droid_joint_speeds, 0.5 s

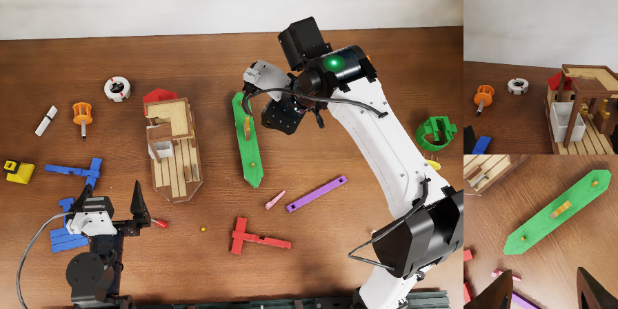R joints 21 108 107 -72 -13 -36, 376 -66 229, 16 30 -94, 86 -51 -2, 43. L joints 3 1 1 -4 3 -5, 246 251 196, 100 0 -8, 1 -100 9, 95. Camera 19 32 914, 37 -2 -93, -4 -100 0

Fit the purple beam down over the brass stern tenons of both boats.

[0.11, 0.00, -0.24, 0.08, 0.25, 0.71, 0.56, 0.00, 0.00, 0.00, 0.00, 0.00, 0.00, 0.00]
